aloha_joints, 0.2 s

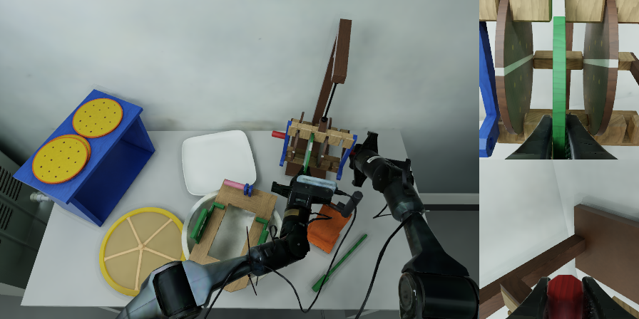R joints -5 96 -67 16 19 83, 471 -312 189, 74 3 -67, -66 21 -72, 17. L joints -64 126 -99 -80 -49 64, 394 -161 221, 95 -25 -18, -25 -97 0, 6. Camera -2 -11 944, 51 2 -86, 0 -100 -2
[-1.125, 2.202, -1.723, -1.404, -0.863, 1.116, 0.06, -0.095, 1.672, -1.176, 0.285, 0.333, 1.452, 0.17]

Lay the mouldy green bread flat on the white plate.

[-1.125, 2.198, -1.716, -1.378, -0.863, 1.099, 0.01, -0.089, 1.670, -1.176, 0.269, 0.339, 1.493, 0.00]
